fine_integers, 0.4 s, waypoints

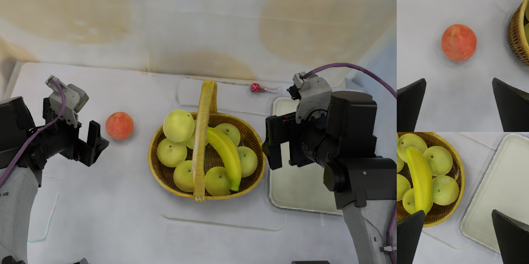R 272 -182 205, 65 30 -70, 32 -94 -10, 86. L 322 233 124, 66 -47 -59, -53 -84 9, 85. Camera 3 4 864, 40 -2 -92, -1 -100 2
27181,-18230,20549,-26796,-3912,-10938,8610,32239,23298,12378,24571,-6453,12121,8476

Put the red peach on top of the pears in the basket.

27119,-20549,24000,-25056,-5353,-11356,8660,32624,23225,8993,24581,-6574,11647,8480
